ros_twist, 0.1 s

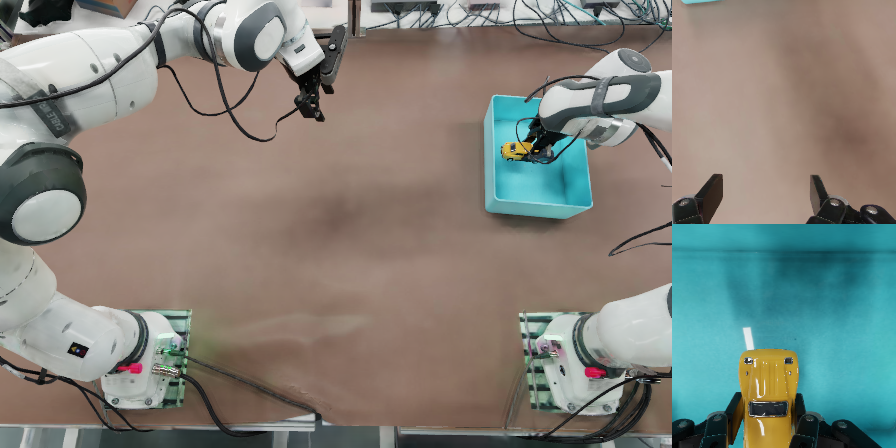R 497 -464 71, 2 18 -98, -99 10 0, 43. L 508 71 265, -8 -30 -95, -97 25 1, 70. Camera -65 20 1048, 34 3 -94, 1 -100 -3

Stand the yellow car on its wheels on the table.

right_twist: {linear: {x: -0.023, y: -0.184, z: 0.161}, angular: {x: 0.00, y: 0.00, z: 0.00}}
right_gripper: {position: 0.002}
left_twist: {linear: {x: 0.000, y: 0.000, z: 0.000}, angular: {x: 0.00, y: 0.00, z: 0.00}}
left_gripper: {position: 0.070}
